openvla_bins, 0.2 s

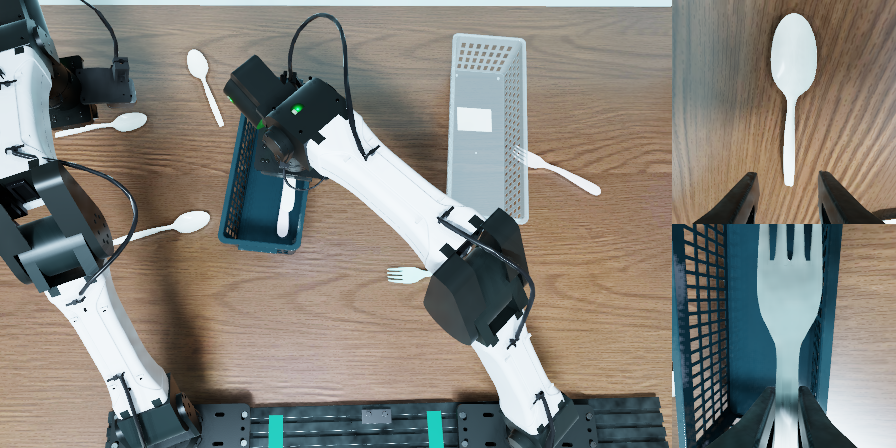R -64 -92 840, -11 6 99, 99 13 10, 11. L -404 -186 918, -7 8 99, 20 98 -7, 30. Camera 909, 0 -33 -95

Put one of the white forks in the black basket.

108 139 146 128 127 124 0 128 128 127 127 128 128 84
